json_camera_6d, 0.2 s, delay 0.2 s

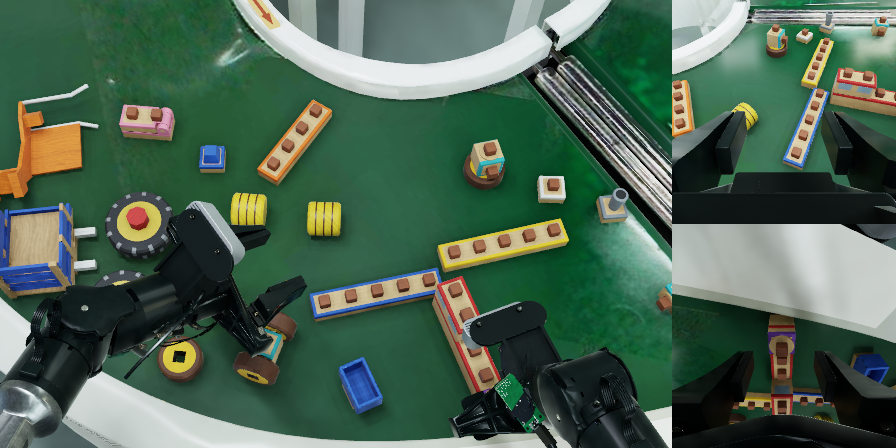R 182 188 951, -10 22 97, -94 31 -16, 58. L -58 38 928, 72 -25 65, 57 74 -35, 56. Camera 1019, 0 -43 -90
{"right": {"position": [0.182, 0.188, 0.951], "rotation": [0.336, 0.926, -0.175, -0.937, 0.309, -0.164], "gripper": 0.058}, "left": {"position": [-0.058, 0.038, 0.928], "rotation": [0.396, -0.622, -0.675, 0.570, 0.743, -0.351], "gripper": 0.056}}

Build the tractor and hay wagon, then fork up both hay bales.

{"right": {"position": [0.182, 0.185, 0.954], "rotation": [0.343, 0.926, -0.159, -0.935, 0.320, -0.153], "gripper": 0.057}, "left": {"position": [-0.058, 0.038, 0.928], "rotation": [0.395, -0.622, -0.676, 0.570, 0.743, -0.351], "gripper": 0.055}}
